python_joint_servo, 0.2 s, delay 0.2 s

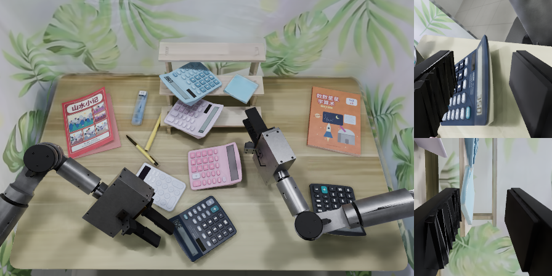R joints -27 81 2 -84 -44 80 21, 511 -46 133, 94 34 0, 0 -1 100, 36. L joints 56 80 -83 -91 -85 96 121, 235 177 83, -46 -74 -49, -42 67 -62, 42. Camera 118 81 779, 46 -2 -89, -2 -100 1
right.servo_j([-0.477, 1.407, 0.042, -1.469, -0.770, 1.396, 0.364])
right.gripper.move(0.036)
left.servo_j([0.980, 1.403, -1.456, -1.590, -1.481, 1.672, 2.110])
left.gripper.move(0.042)

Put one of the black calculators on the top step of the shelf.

left.servo_j([0.976, 1.440, -1.426, -1.545, -1.449, 1.642, 2.150])
left.gripper.move(0.041)
